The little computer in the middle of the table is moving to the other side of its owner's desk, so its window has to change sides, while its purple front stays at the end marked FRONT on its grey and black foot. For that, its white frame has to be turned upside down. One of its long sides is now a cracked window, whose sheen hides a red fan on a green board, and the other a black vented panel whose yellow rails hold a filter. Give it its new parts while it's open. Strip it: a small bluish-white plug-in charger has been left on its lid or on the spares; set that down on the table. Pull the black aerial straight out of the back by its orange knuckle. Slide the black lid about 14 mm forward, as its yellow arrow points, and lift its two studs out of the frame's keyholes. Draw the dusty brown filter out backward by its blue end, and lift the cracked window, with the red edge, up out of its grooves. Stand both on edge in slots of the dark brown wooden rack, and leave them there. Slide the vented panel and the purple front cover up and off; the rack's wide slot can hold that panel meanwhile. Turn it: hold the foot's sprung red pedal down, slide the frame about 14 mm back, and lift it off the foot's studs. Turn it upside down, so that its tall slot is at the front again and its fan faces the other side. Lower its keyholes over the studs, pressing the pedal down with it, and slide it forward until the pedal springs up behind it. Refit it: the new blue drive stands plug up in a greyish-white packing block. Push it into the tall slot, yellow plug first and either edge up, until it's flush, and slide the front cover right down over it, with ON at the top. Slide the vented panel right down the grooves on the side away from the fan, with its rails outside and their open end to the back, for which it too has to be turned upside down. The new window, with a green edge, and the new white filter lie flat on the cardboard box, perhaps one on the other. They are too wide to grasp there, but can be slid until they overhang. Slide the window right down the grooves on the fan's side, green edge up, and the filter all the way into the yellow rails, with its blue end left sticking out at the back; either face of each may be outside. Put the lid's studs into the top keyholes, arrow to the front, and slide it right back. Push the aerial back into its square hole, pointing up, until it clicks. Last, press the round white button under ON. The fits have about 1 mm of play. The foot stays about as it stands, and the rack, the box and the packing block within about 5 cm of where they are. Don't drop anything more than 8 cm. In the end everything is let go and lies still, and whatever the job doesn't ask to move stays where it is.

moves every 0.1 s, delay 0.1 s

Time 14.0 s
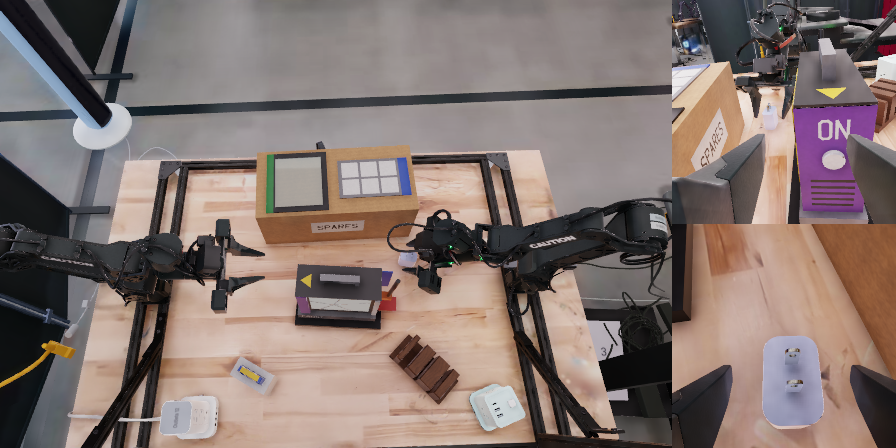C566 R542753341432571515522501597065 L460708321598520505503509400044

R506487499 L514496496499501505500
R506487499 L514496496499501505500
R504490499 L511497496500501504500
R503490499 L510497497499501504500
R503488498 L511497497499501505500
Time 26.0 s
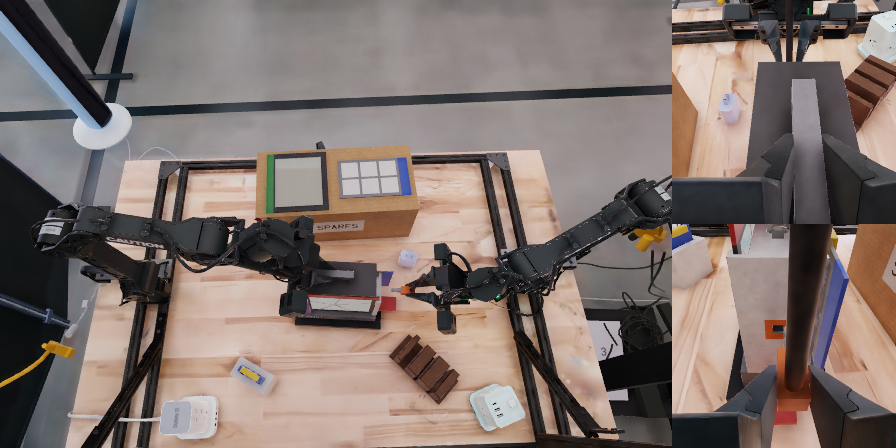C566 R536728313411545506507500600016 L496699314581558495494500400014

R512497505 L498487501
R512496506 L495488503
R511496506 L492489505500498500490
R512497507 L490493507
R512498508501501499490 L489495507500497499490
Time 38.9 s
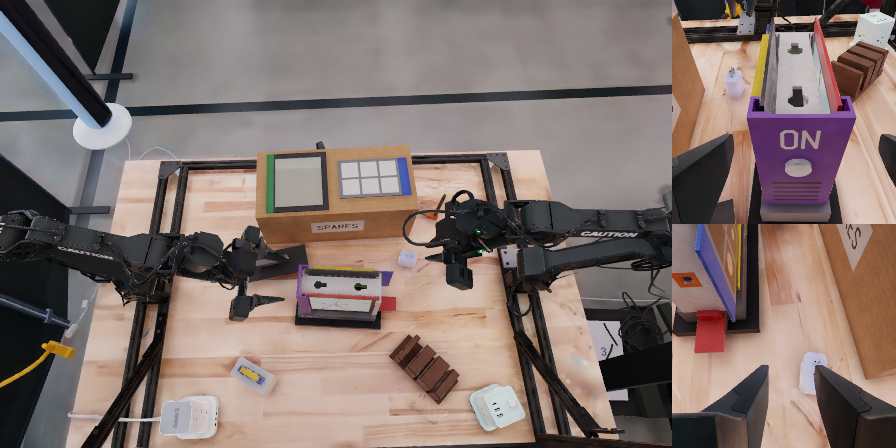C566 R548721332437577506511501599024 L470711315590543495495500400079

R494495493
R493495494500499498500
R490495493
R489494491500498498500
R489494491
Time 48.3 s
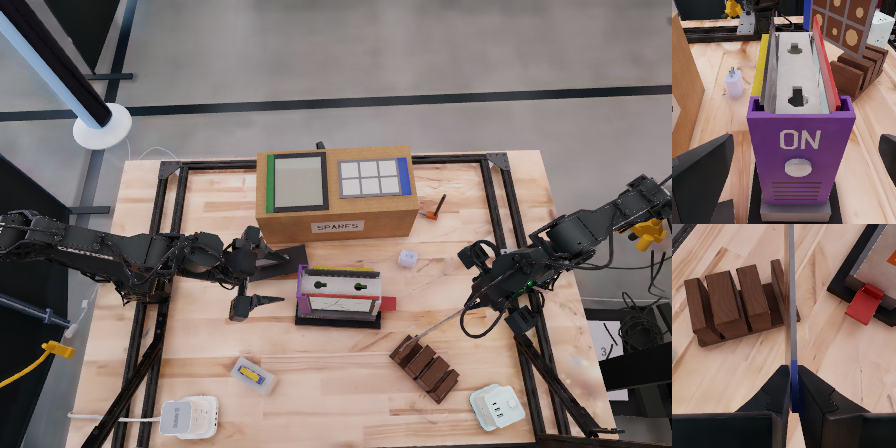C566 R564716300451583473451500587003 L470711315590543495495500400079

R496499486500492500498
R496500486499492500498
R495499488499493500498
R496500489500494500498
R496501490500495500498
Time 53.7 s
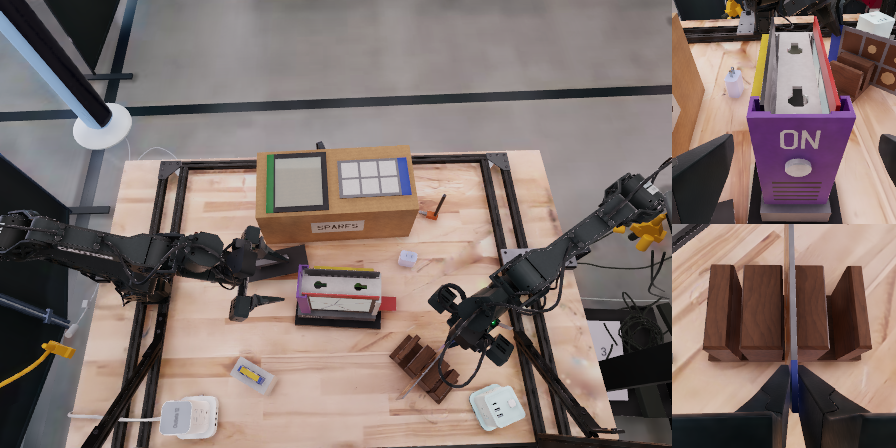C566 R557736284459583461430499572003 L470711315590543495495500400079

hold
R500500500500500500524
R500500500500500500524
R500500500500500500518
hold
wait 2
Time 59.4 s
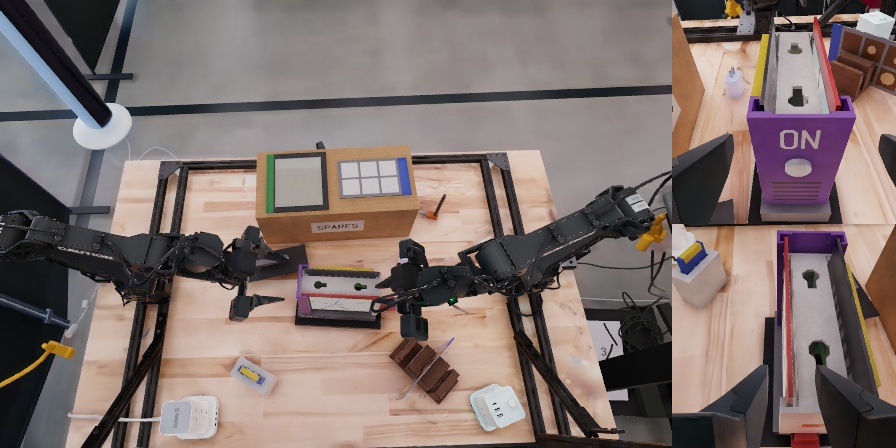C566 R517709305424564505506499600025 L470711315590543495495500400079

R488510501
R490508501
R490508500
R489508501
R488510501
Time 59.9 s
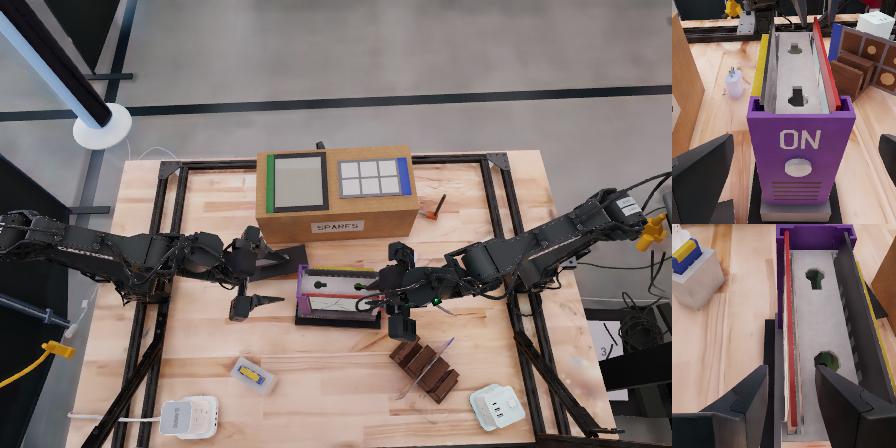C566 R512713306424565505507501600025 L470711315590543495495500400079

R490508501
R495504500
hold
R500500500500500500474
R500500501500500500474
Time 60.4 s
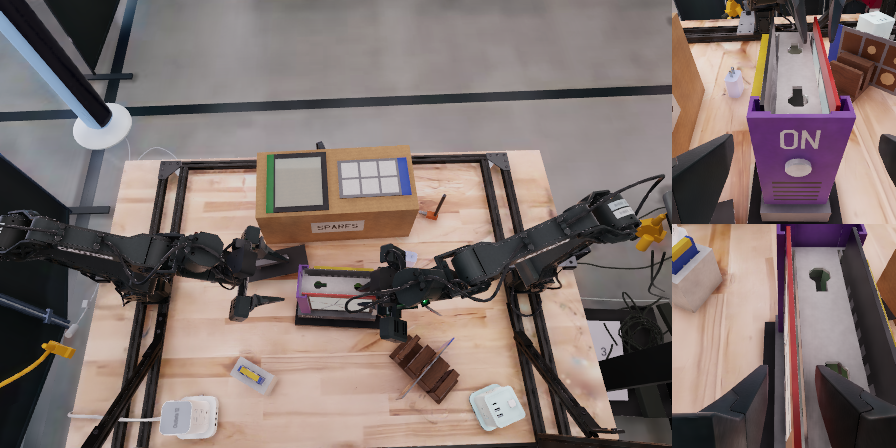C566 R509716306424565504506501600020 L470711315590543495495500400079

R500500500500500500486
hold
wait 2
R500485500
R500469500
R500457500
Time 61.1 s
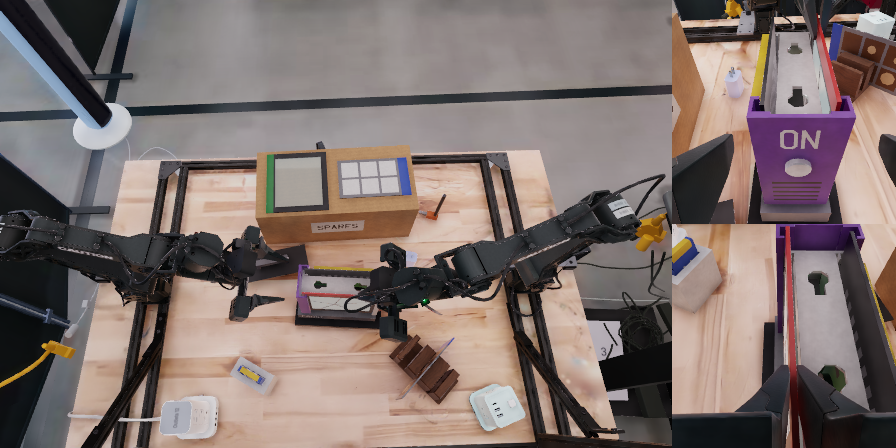C566 R509711306425566505506500600003 L470711315590543495495500400079

R500454500
R500453500
R501452501
R500453500
R500454500
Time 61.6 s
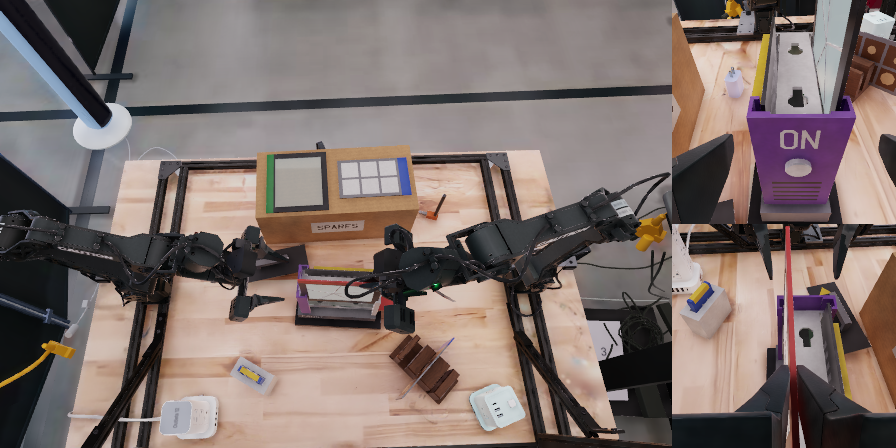C566 R509690306425566505506501600003 L470711315590543495495500400079

R500454500
R501454500
R501472500
R500490500
hold
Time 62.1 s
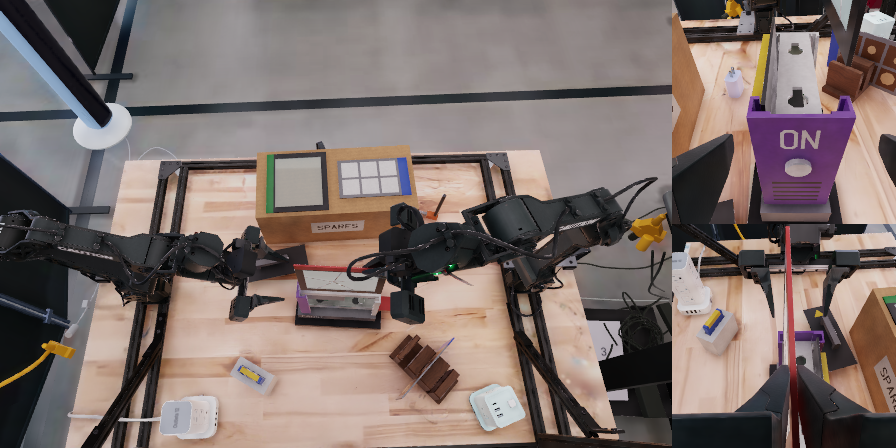C566 R509672306425565504506501600003 L470711315590543495495500400079

hold
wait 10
R503501496500498500497
R511504487500494499497
R521508473500488499497
R531512463500482499497
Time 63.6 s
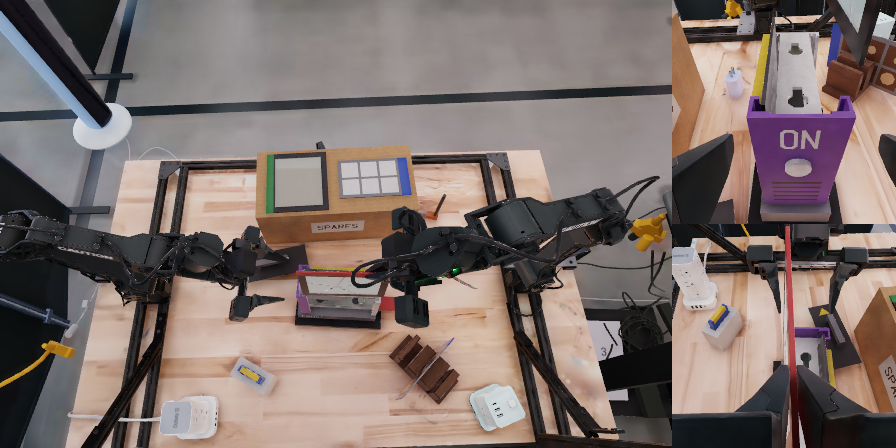C566 R512673303425566501501500600003 L470711315590543495495500400079

R541517457501478499497
R549522455501475500497
R554526457500473500497
R557528462500473500497
R556530467500474500497
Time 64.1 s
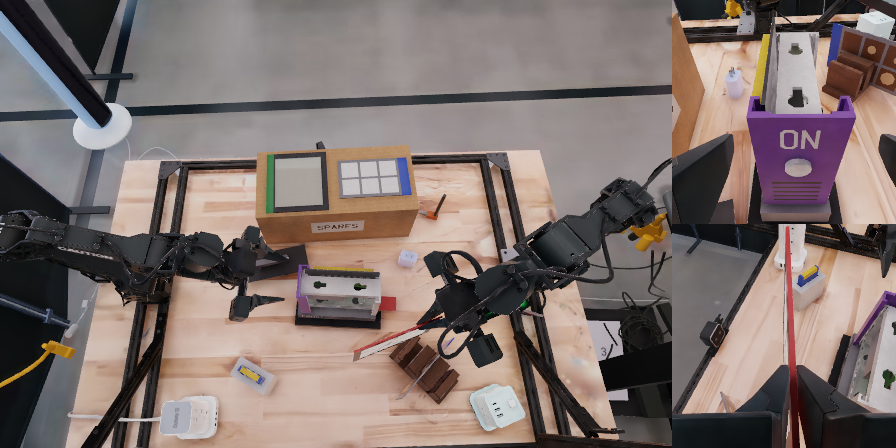C566 R535682282431566470461501592003 L470711315590543495495500400079

R552529473500476501497
R545527480500480500497
R535521486500484500497
R521513493500491500497
R508506498500496500497
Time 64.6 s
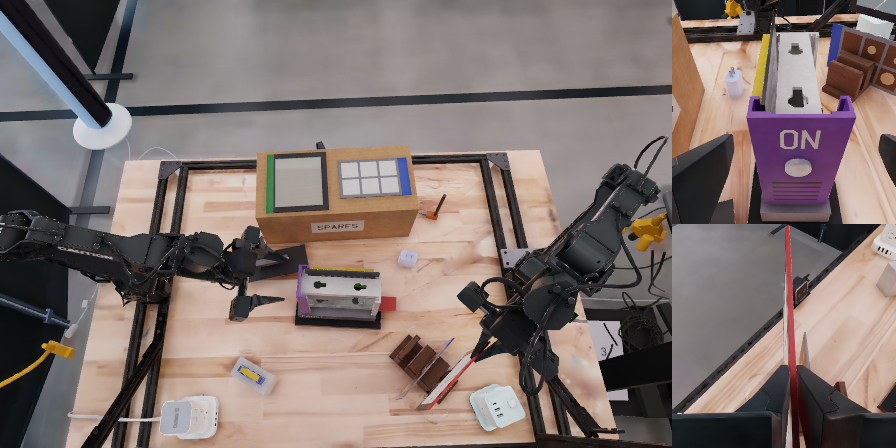C566 R559694272446565447430501572003 L470711315590543495495500400079

R502502500
hold
hold
hold
hold
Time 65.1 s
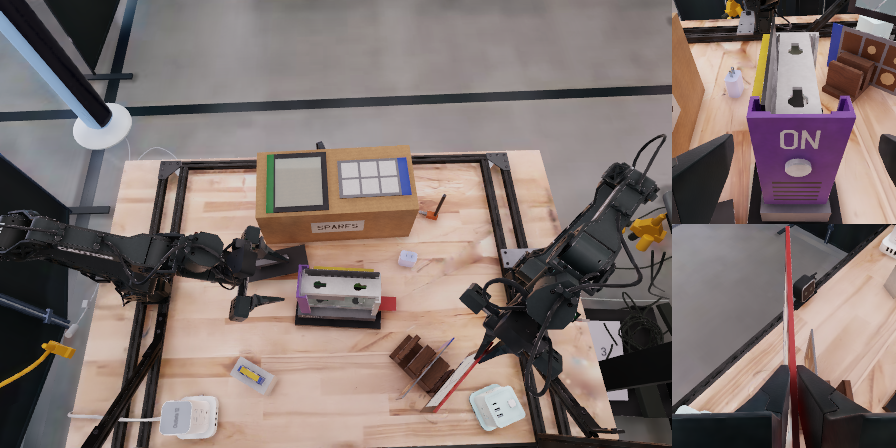C566 R559695272446565447430501572003 L470711315590543495495500400079

R500505500
R499510500
R499512500
R500510500
R500509500
R500508500
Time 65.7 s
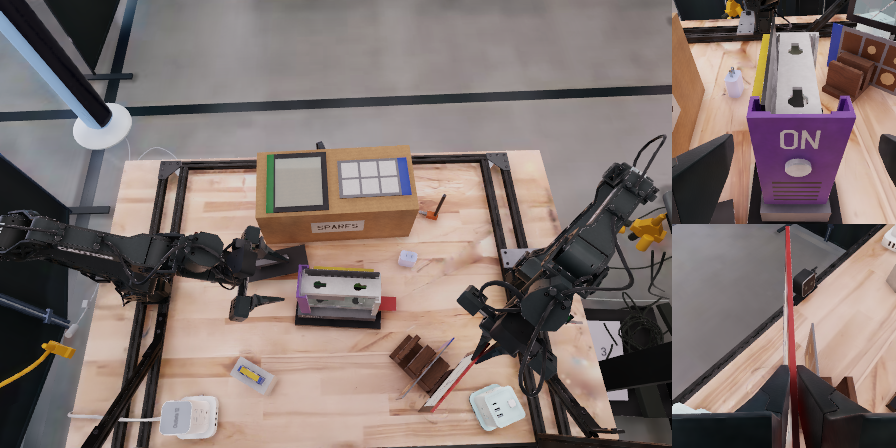C566 R559699272446566447430501572003 L470711315590543495495500400079

R500507500
R501507499
R500506500
R500505500
R500505500
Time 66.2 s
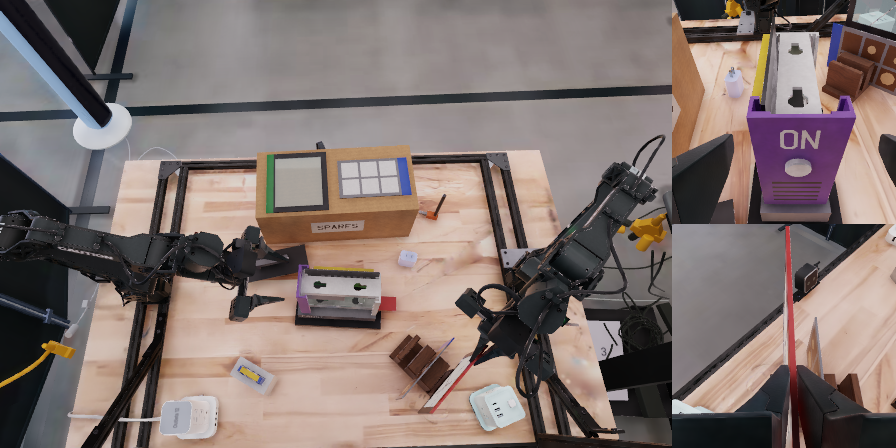C566 R559702272446566447430501572003 L470711315590543495495500400079

R500506500
R500505500
R500504500
R500505500
R500505499
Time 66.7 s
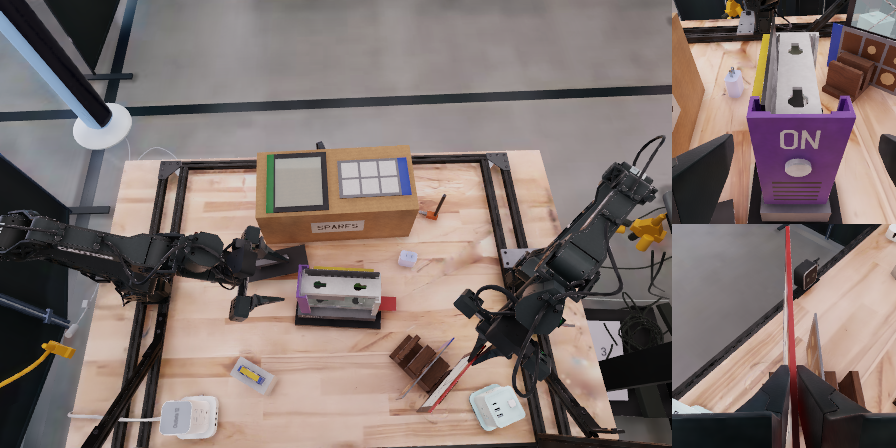C566 R559705272446566447430501572003 L470711315590543495495500400079

R500505499
R500505500
R501505500
R500503500
hold
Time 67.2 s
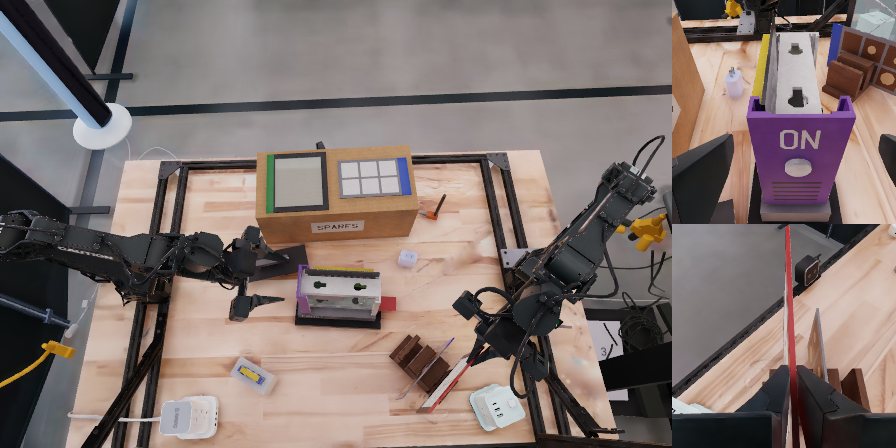C566 R559707272446566447430501572003 L470711315590543495495500400079

hold
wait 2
R501506501501500500497
R501512502
R500514501
R500513500
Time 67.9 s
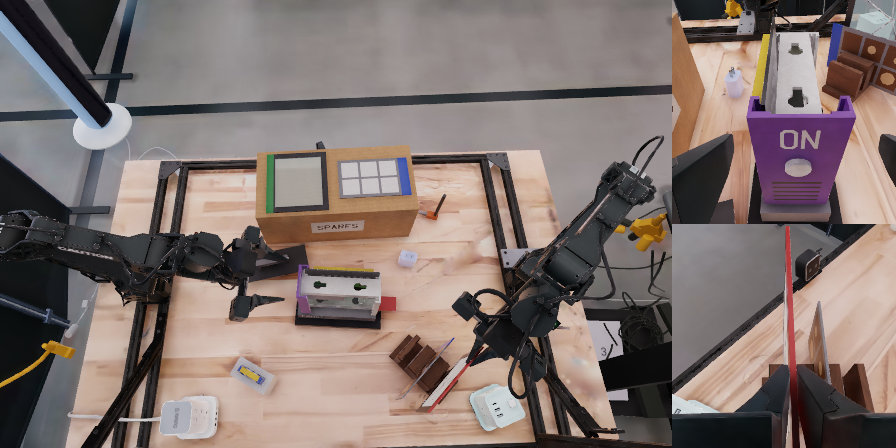C566 R560710272447566447430500571003 L470711315590543495495500400079

R500511500
R500510501
R500510500
R499509500
R500508500
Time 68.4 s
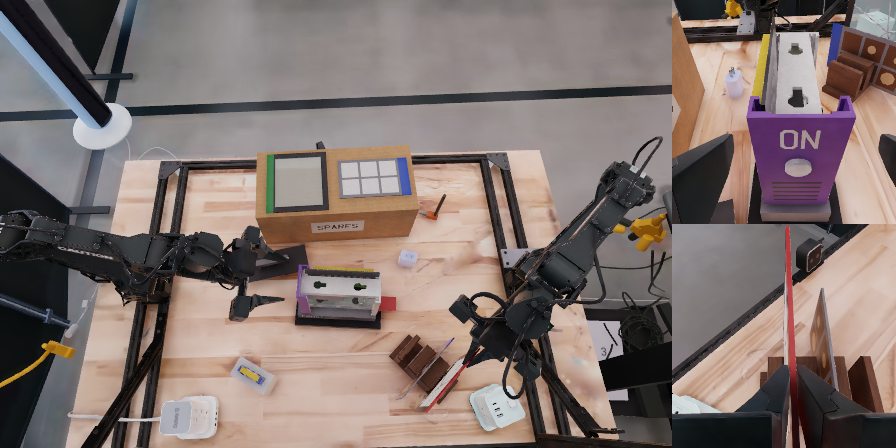C566 R560716272446566447430500571003 L470711315590543495495500400079

R500507500
R500506500
R500506500
R500505500
R500505500
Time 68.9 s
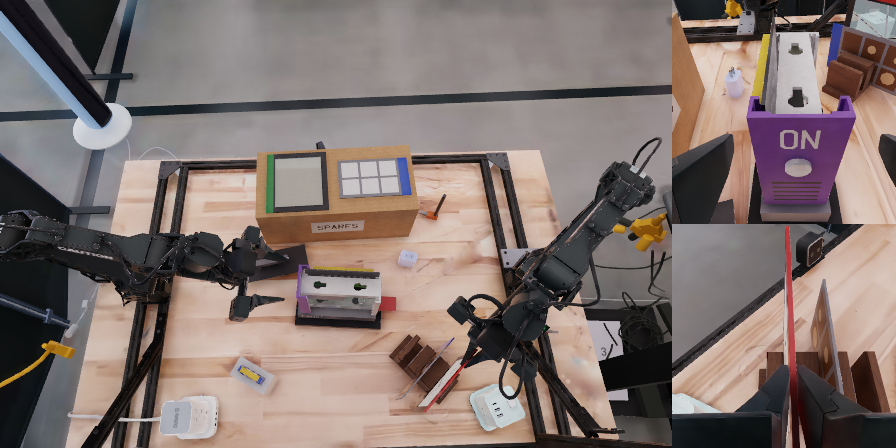C566 R559719272446566447430500572003 L470711315590543495495500400079

R500504500
R500505500
R500503500
R499503500
R499504500
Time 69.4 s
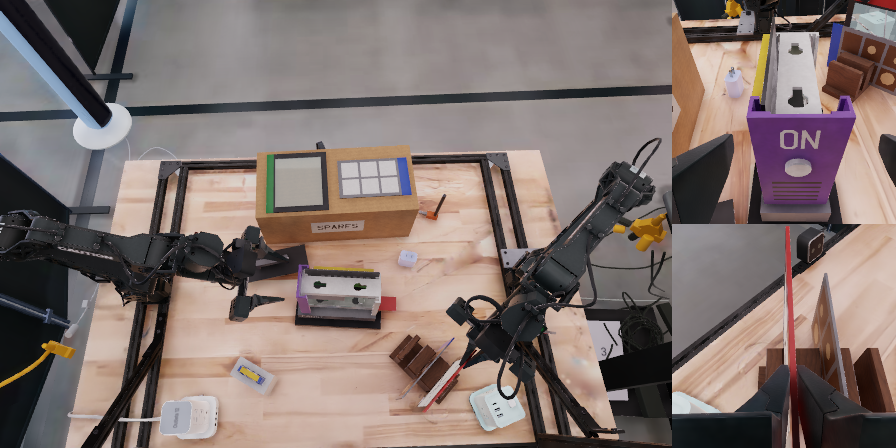C566 R560721272446566447430500571003 L470711315590543495495500400079

R500505500
R500505500
R500505500
R500504500
R500503501
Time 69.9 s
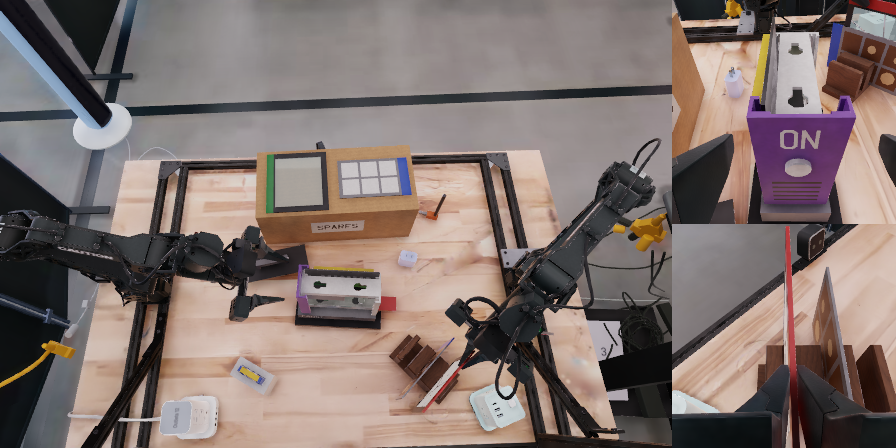C566 R560723272446566447430500571003 L470711315590543495495500400079

hold
hold
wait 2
R500500500500500500523
R500500500501500500523
R500500500500500500518
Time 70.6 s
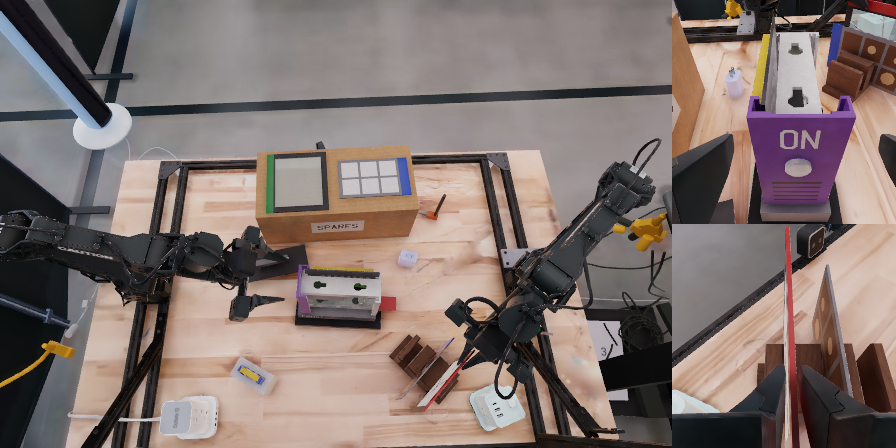C566 R559723272446566447430500572022 L470711315590543495495500400079

hold
hold
hold
hold
R503491502
R505482504
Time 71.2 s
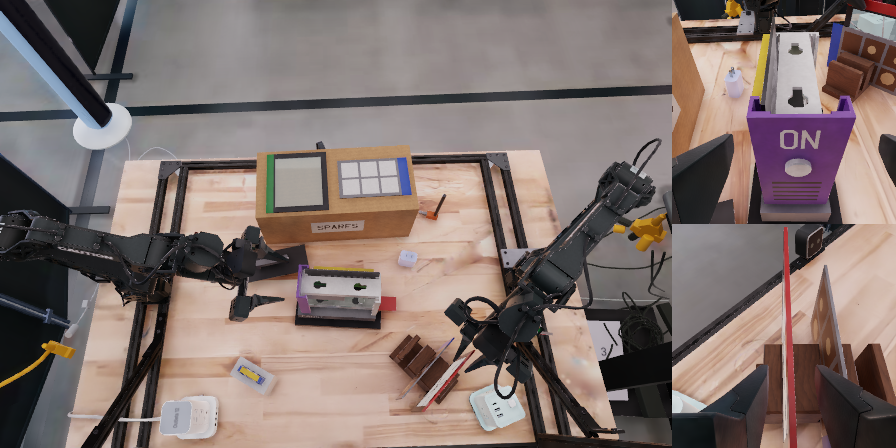C566 R560722273446566448430500572025 L470711315590543495495500400079

R506477506
R507476506
R504485504
R501496502
R500500500
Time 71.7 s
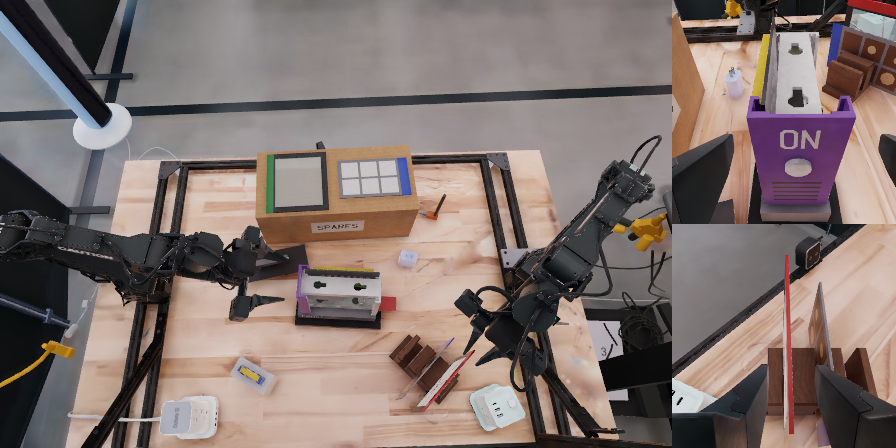C566 R562714275446566447430500571025 L470711315590543495495500400079

hold
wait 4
R494499503500503501500
R478494510499510502500
R457488523498519503500
R441483537498527504500
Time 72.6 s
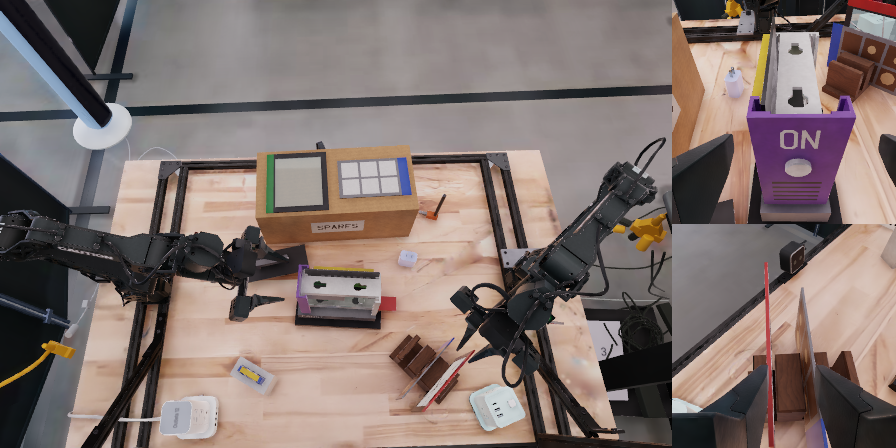C566 R556713277440564452437499577025 L470711315590543495495500400079

R433481552498533505500
R433481564498535506500
R439483572498534506500
R451485571498530506500
R465489561499524505500
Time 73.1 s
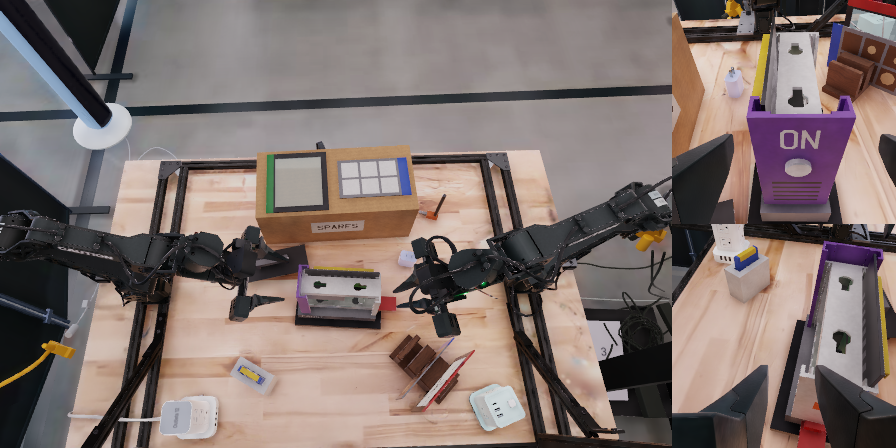C566 R524705306418557490488499599025 L470711315590543495495500400079

R480493539500515503500
R493498516500506501500
R498499503
hold
hold
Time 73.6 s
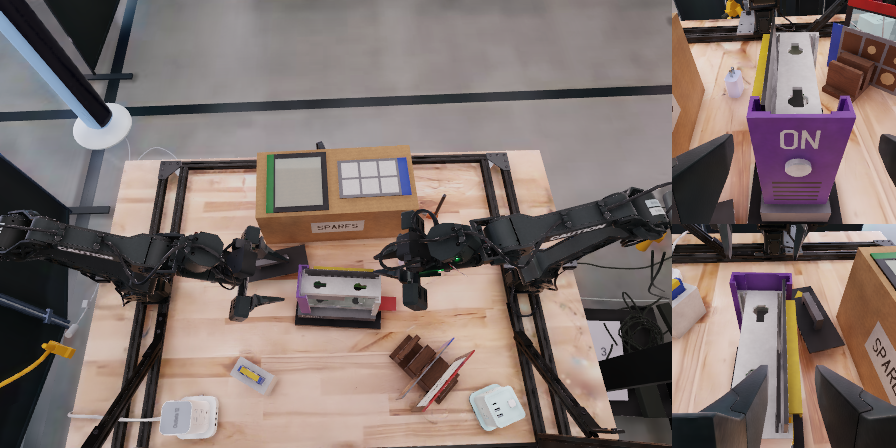C566 R517702319416554506506499600025 L470711315590543495495500400079

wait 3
R500503500
R500505500
R500506500
R500505500
R500505500
R500505500
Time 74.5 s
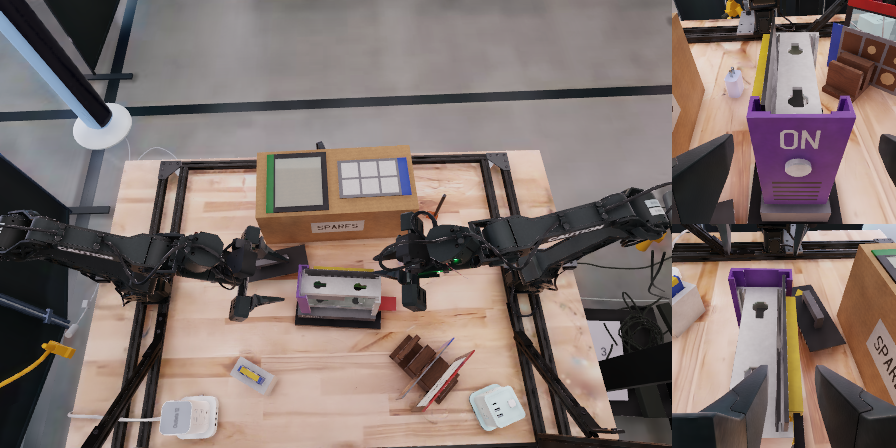C566 R516704319416553506506499600025 L470711315590543495495500400079

R500505500
R500506500
R500506500
R501505500
R501505500
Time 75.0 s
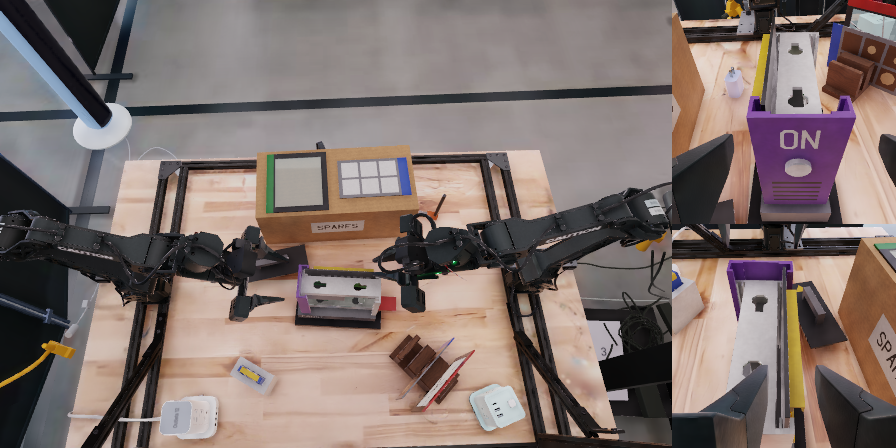C566 R516707319416554506506499600025 L470711315590543495495500400079

R500505500
R500505500
R500503500
hold
hold
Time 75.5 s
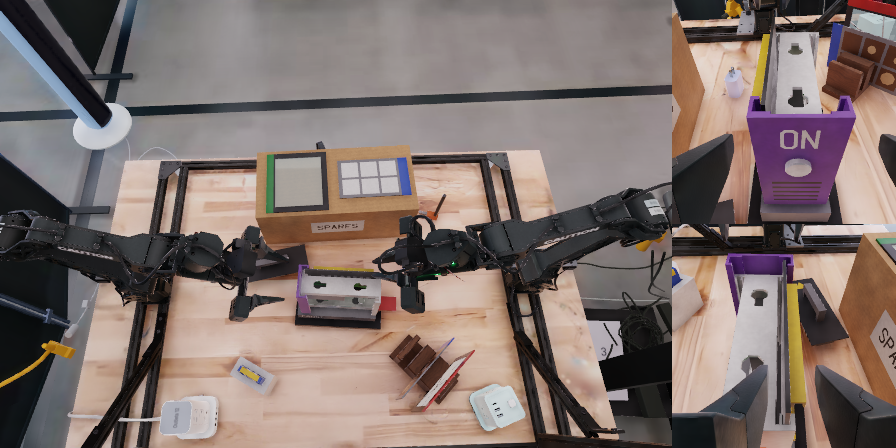C566 R516708319416554505506499600025 L470711315590543495495500400079

hold
R495504500
R490507500
R488508500499501499500
R489507500
R489507500
R488507501
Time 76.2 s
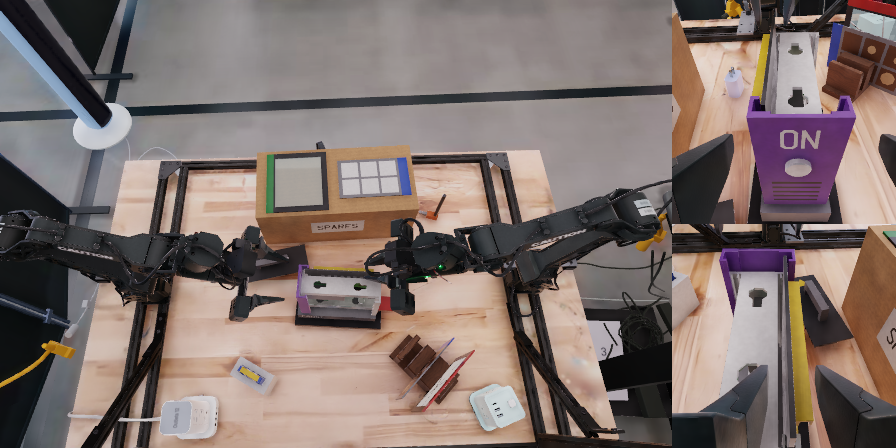C566 R511712319416555506507500600025 L470711315590543495495500400079

R487507501
R488506501
R494504500
hold
R500500499500500500475
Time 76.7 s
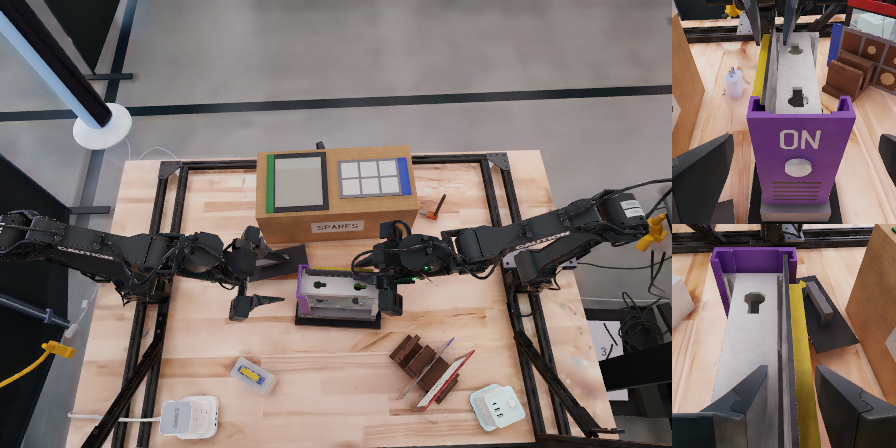C566 R507715319416555506507500600025 L470711315590543495495500400079

R500500500500500500475
R500499500500500501486
hold
hold
hold
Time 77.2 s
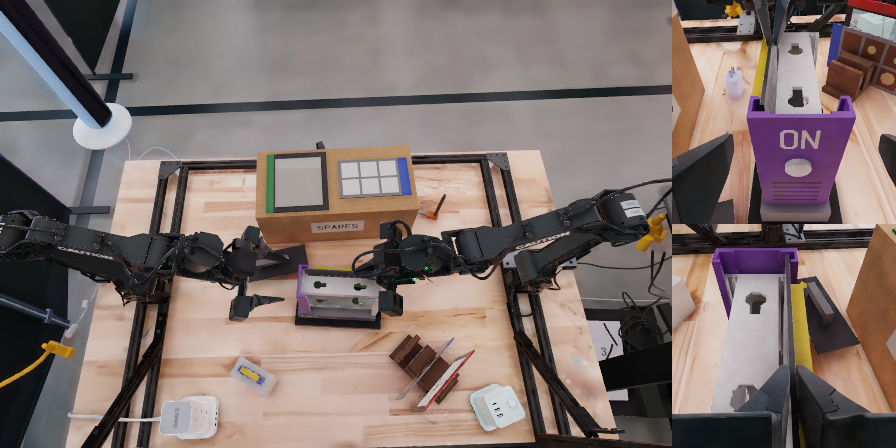C566 R507715319416554506507500600003 L470711315590543495495500400079

R500484500
R501468501
R500455500
R500452500
R500452500
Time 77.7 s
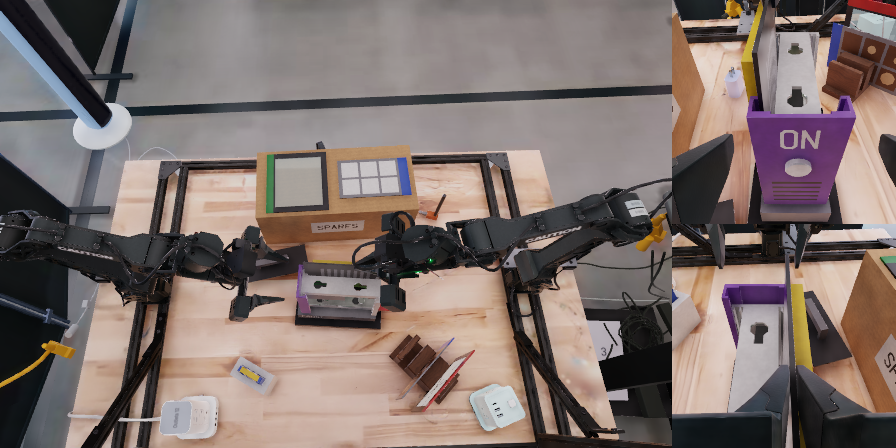C566 R507703319416555506507500600003 L470711315590543495495500400079

R501451500
R501451501
R500452500
R500449500
R500446500
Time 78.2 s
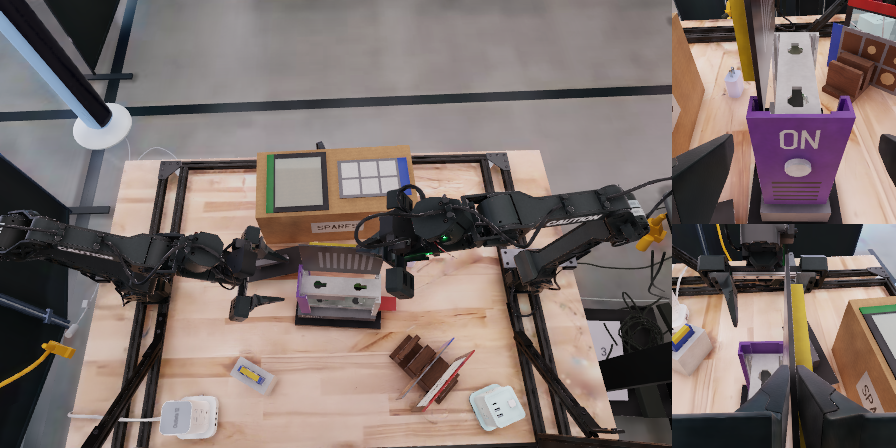C566 R507678319416554506507500600003 L470711315590543495495500400079

R501445500
R501448500
R501470500
R500489500
hold
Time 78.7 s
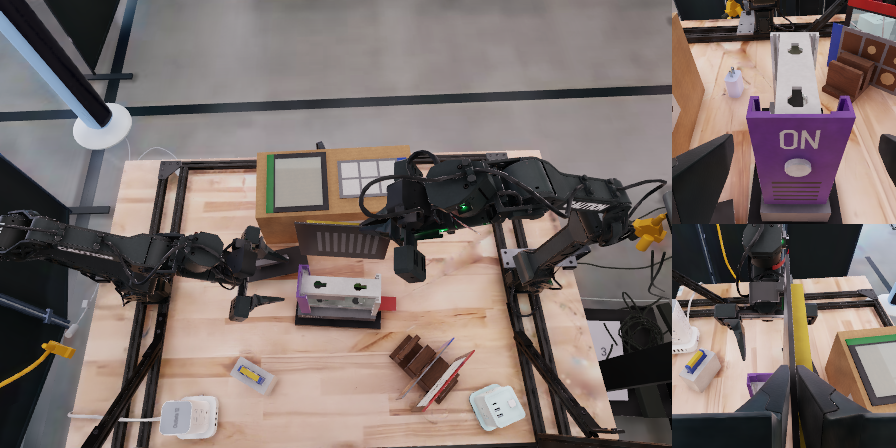C566 R507657319416554506507500600003 L470711315590543495495500400079

hold
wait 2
R501501498500499500497
R502504494500497500497
R504509489500494499497
R507514483500490499497
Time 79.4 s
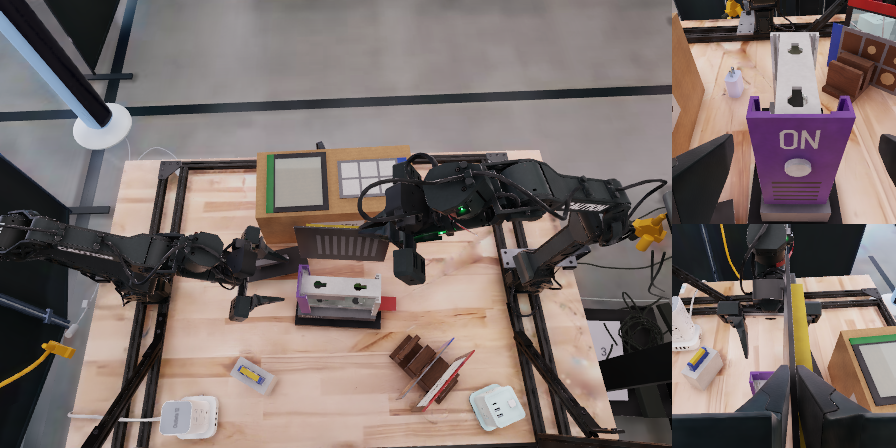C566 R508659317416555503504500600003 L470711315590543495495500400079

R510519478501488499497
R513524474501486499497
R517528471500484499497
R521532471500483499497
R524535469500482500497
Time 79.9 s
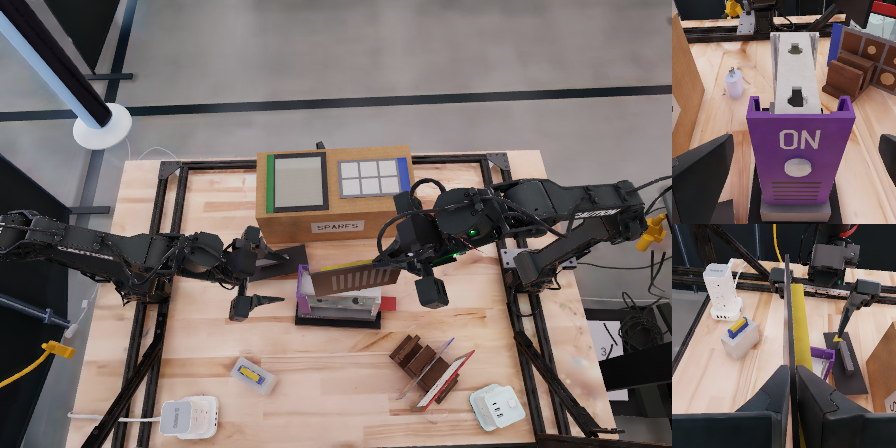C566 R514670306419556485482500598003 L470711315590543495495500400079

R526538469501481500497
R529539470500481500497
R531540472500481500497
R532540475500482501497
R531538478500483501497
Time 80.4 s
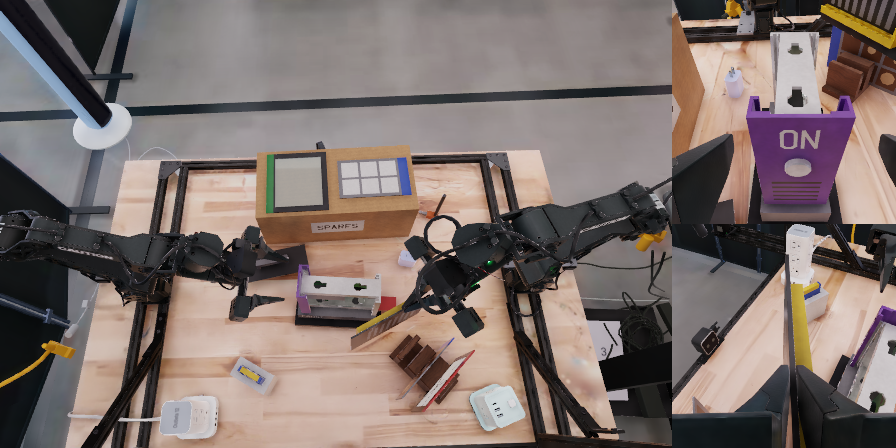C566 R531691290429556457449501586003 L470711315590543495495500400079

R529536481500485501497
R526531485499487501497
R522526488499489501497
R517519491500492501497
R510511495500496501497
